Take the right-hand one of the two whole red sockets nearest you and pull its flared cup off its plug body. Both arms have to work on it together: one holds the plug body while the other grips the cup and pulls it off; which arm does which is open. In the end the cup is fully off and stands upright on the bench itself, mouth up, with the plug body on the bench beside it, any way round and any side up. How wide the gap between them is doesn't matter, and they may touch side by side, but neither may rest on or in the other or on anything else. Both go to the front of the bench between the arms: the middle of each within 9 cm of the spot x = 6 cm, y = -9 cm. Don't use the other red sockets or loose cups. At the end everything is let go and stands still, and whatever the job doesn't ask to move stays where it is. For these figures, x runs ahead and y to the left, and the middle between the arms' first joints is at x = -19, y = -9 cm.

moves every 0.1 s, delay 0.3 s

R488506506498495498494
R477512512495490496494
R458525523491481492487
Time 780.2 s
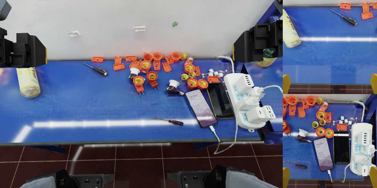C563 R569563308498587550600500504093 L432565304497588547600501505094

R449534530489476489490
R445539534489474487484
R446539535490473486489
R448539535491472485484
R448537536493471486490
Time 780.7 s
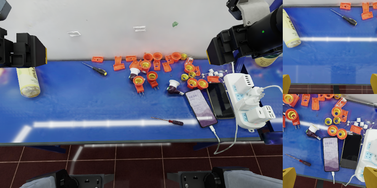C563 R551573315492593536595496531073 L432565304497588547600501505094

R449536536494470487493
R449538535493470487500
R453541533492470487500
R456544529491470487500
R468544521491472487500
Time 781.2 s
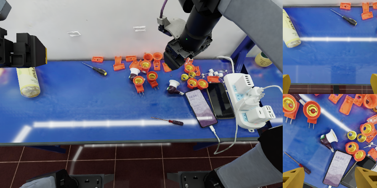C563 R528592328497598517575490566056 L432565304497588547600501505094

R477543516490474488500
R491538504489482489500
R500535498489489490500
R506527491490494491500
R506520490491496493500
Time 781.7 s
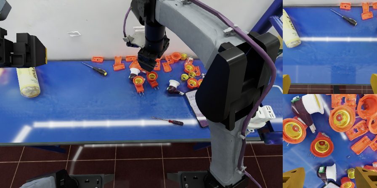C563 R512612340504600509549490587056 L432565304497588547600501505094

R505512491493497494500
R505507491494497495500
R505504491495498495500
R505502491495498495500
R504502491495498496500
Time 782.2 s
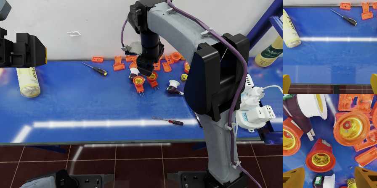C563 R512619340508600504545493589056 L432565304497588547600501505094

R504502491495498496500
R504502491495498496500
R504502491495498496500
R504502491495498496500
R504502491495498496500
R504502492496498496500
R503502493497499497500
R502501495498499498500
R501501497
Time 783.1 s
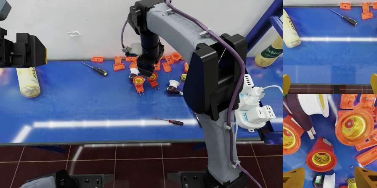C563 R513620339510599501544495590056 L432565304497588547600501505094

R501501497
R501501498
R501501498
R501501498
hold
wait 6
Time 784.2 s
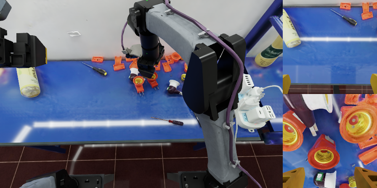C563 R514620338511599500543495590056 L432565304497588547600501505094

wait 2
R501510497497500498500 L505507500502503499500
R501519495494500497500 L510513500504506498500
R502527493492500496500 L519523499507512496490
R502528493492500496500 L526523499512517495490
R502520495494500497500 L531523501516520494488
R502513496496501498500 L534522505518522494493
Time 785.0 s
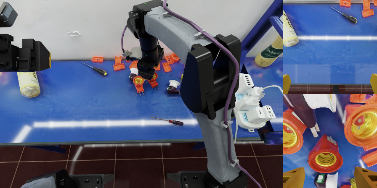C563 R514625336515599495543499590056 L433571303500589545600499503089

R501505497498501499466 L535522507519523494490
R501501498499501500466 L535522508519523493493
R501499499499501500479 L535521508520523493489
R501499499499501500479 L536520507520523493493
R500499499500501500479 L536519506520524493490
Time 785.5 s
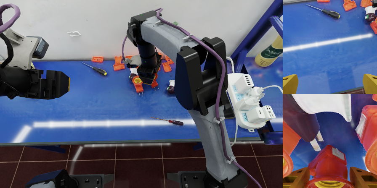C563 R514631335517598489543502590044 L444587301517583553598492481072

R501499498 L536518506520524493493
R501491498503501502490 L536517505521524493491
R500483498506501503490 L537518504521524493494
R499469493507510504490 L537517503521524492500
R497456491508519505490 L537515503522523492500
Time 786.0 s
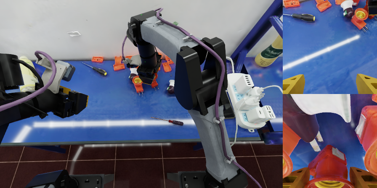C563 R514631335517598489543502590044 L456602300538572558590487457056

R493449483507534506490 L537515503522523492500
R492447472504546507490 L538515502522523492500
R489455460501554508490 L538515503521523492500
R487464452499558508490 L538514502521523491500
R485477446496561507490 L536509504521521492500
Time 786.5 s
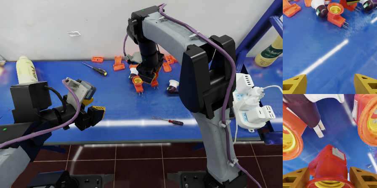C563 R514624333515598491557498582044 L467615298556561556577488437053

R482486448496562506490 L534503505522519492500
R477496456497563505490 L529495507520514494500
R472503464498563505490 L524491508517510495500
R470508479500557505490 L522488511514506496500
R470512490501550505490 L521491512509504496500
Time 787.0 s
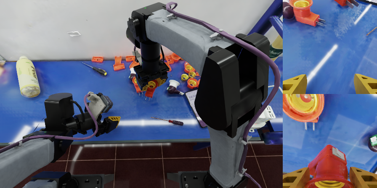C563 R511618312506598480597499524044 L481628297573549547558491419053

R474510502503535505490 L518494511505501497500
R479507508503523505490 L514494513504499498500
R485502507503514505490 L508492512504498498500
R489501505502509505490 L504492512503498498500
R492501503501506504490 L502491511503498498500
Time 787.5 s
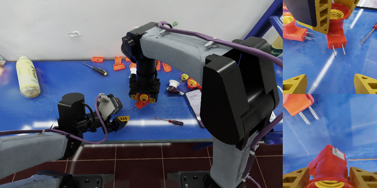C563 R504624306497597478597497476044 L488628298578543546552497415053

R493501501500504504490 L502492509503499498500
R493501501500504504490 L502493508503499499500
R493501501500503504490 L502493508
R494501501500503504490 L502494507
R494501501500503504490 L502494506
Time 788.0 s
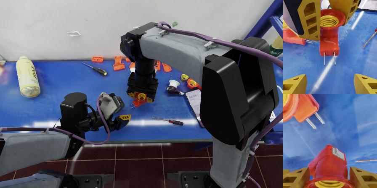C563 R503624307495598480595499470044 L489628300577542547553498415053

R494501501500503503490 L503493506
R494501501500503503490 L503493506
R494501501500503503490 L503493506
R494500501501503504490 L502493506
R494500501501503504490 L502493506
R495500501501503503490 L502493506
R496500500500502503490 L502493506
R496499499500502503490 L502493506
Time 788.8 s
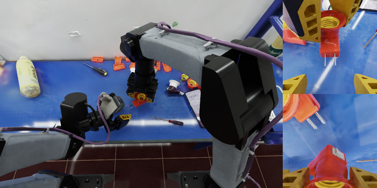C563 R502624307494598480595499469044 L489628300577542548553499415053

R497500499500502502490 L502494505
R497500500 L501496503
R497500500 L501498502
R497499500
R497499500
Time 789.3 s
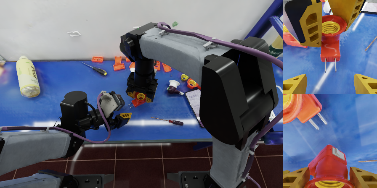C563 R502624307493598480595500468044 L489627301577541548553499416053

R497499500
R497500500
R497499500
R497500500
R497500500
R497500500
R497500500 L508502504500499498500
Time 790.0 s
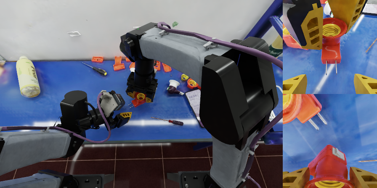C563 R502624307493598480595500468044 L489626301577540549554500416053

R497500500 L516504509501499496500
R498500500 L519504512502498496500
L518499516504497495500
L512492516506497496500
R501500498 L509492513505497497500
R501499498 L503493508504497498460
R501498499 L501497504502498499460
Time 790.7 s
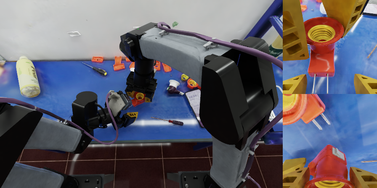C563 R501624308491598480594502467044 L496630304579539548553497415053

R500498500 L499500502500499500476
R499498501 L500500500500500500482
R499498501 L500500500500500500482
R499498501 L500500500500500500482
R500493501 L500502500
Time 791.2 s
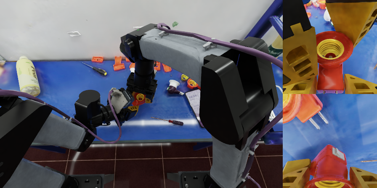C563 R501625307492598479594501467044 L497628306578536551555499416029

R500489501 L500504500
R500482501 L500507500
R500476501 L499509500
R509475497500506501490 L496510498
R518475493500512502490 L492512496498502500490
R529486489500524500490 L487508495500504500490
R535495489500534499490 L484506493501507500490
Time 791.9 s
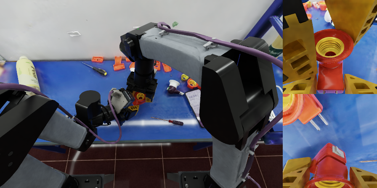C563 R501624308492598481594501466044 L497629307578535551555500416029

R531507495502541499490 L483506490502509500490
R523515500503544500490 L485509486501511500490
R514520505504545500490 L489513484499511501490
R508522510506546501490 L492514484498510501490
R502521515506535501490 L497514485498508501490
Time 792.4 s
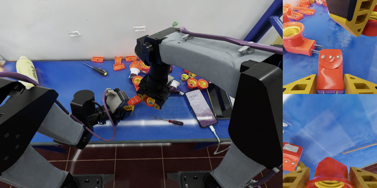C563 R513625301489598481575496434044 L491631308580534550553500415029

R500519517506523502490 L499513488498507500490
R497513519507513503490 L500511490498505500490
R499513516505508502490 L499507492499504500490
R501509510502505501490 L498508491498503501490
R502506507501503500490 L498508491498503501490
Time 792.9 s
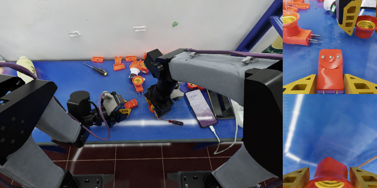C563 R514634302483598490546499411044 L490634306583534545548500412029

R504505504 L498507491498502500490
R505505503 L498507492497502500490
R505505502 L498507491497502500490
R505505502 L498507491497502501490
R505505502 L498507491497502501490
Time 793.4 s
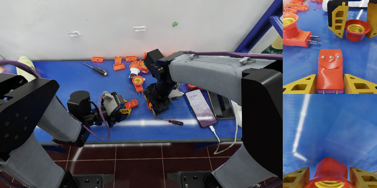C563 R513635304482598493544502410044 L490634306583534545547501412029

R505505502 L498507491497502501490
R505505502 L498508491496502501490
R505505502 L498507491497502501490
R505504502 L498507491496502500490
R503502501 L498507491496502500490
R502502501 L498507491496502500490
R502502500 L498507491496502500490
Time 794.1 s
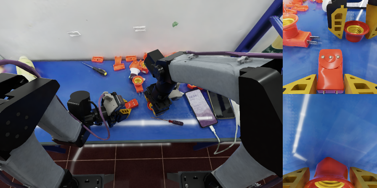C563 R514636304482598493543501410044 L490634306583534545547502412029

R502502500 L498507492496502500490
R502502500 L498507492496502501490
R502501500 L498507492496502501490
R502502500 L498507492496501501490
R502502500 L498507492496501500490
R502501500 L498507492496501500490
R502502500 L498507492496501500490
R502502500 L498507492496501500490
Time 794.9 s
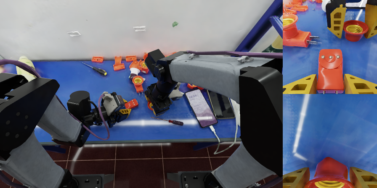C563 R514636304481598493542501409044 L490634306583534544546502411029

R502501500 L498507492496501500490
R502502500 L498507492496501501490
R502502500 L498507492496501501490
R502502500 L499507493496501501490
R502502500 L499507493496500501490
R502500500500500499517 L499503493496500501524
R502499500500500499517 L499499493496500501524
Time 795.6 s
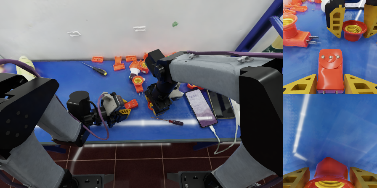C563 R514636304481598493542501409044 L490634305584533544546502411029

R501499500500500499513 L499499493496500501518
L499498494
R502487500 L497488495
R502476500 L495478495
R507456500502496496500 L488463494498499506500
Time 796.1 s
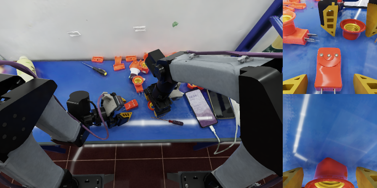C563 R514636304481598492542501409060 L490635304584535542546499411051

R511438501504491494500 L483456492495498510500
R522427501507485490500 L477457489490497515500
R533425497509480486500 L471466487485496518500
R540440492507479484500 L470484482481495518500
R543454489505481484500 L471493478480496517500
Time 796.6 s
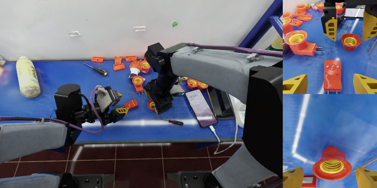C563 R515625307484599494546502411060 L486617306581536546547506412051

R533469489503486488500 L481501479485498512500
R522477492502490492500 L490503483490499508500
R512480495503493495500 L496502487495500505500
R507481497503495497500 L497496494499500504500
R506481498504496498500 L498492498502500503500
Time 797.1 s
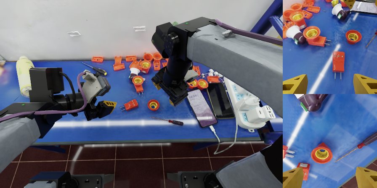C563 R525613306497600498560500420060 L477611303572555543551499414051

R505481499504496498500 L498491501504500503500
R505481499504497498500 L499489502505500502500
R505481499504497499500 L499489502505500502500
R505481499504497499500 L499489502505500502500
R505481499504497499500 L499489502505500502500
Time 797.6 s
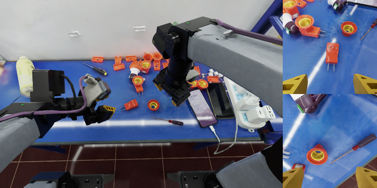C563 R526613305499600497562498422060 L477614300571559539552494415051

R504481499504497499500 L499489502505500502500
R504481499504498499500 L499489502505500502500
R504481499504498499500 L499491502504501501500
R504481499504498499500 L500494502
R504481499504498499500 L500496502
R505481499504498499500 L500498501
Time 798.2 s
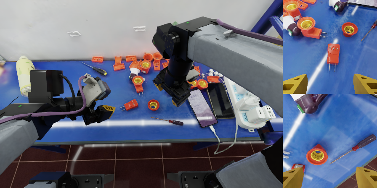C563 R526613305499600497563498422060 L476612300570558541552498414051

R504483499503498499500 L500498501
R503488499502498499500 L500498501
R503494498 L500498501
R502496499 L500498501
R502496499 L500498501
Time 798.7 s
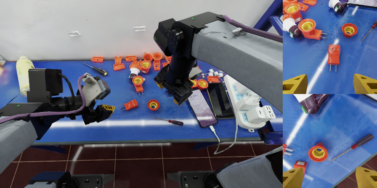C563 R527610305499600500563500422060 L476611300570558541551499414051

R502496499 L500498501
R502496499 L500498501
R502496499
R502496499
R501496500
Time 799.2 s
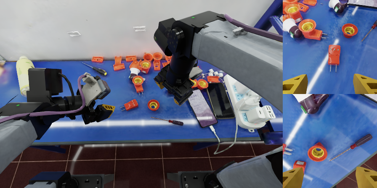C563 R527610305499600500563500423060 L476611300570558541551499414051

R501496500
R500497501
R500498501
R499498501
R499498501
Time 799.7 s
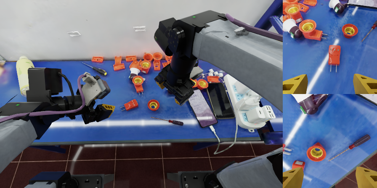C563 R527609305500600500564499423060 L476611301570558541551499414051

R499498501
R499498501
R499498501
hold
hold
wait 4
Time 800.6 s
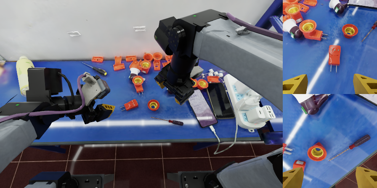C563 R527608305500600500564500423060 L476611301570558541551499414051

done
